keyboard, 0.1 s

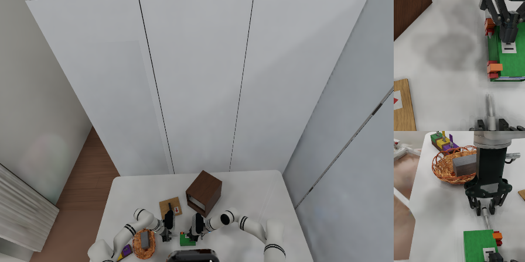R -81 1210 350, -62 78 -1, -2 0 100, 0. L -200 1257 361, 25 97 1, 7 0 -100, 24. Camera 1271, -2 72 69, 100 3 0

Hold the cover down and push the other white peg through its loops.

L> a1 r1 w1
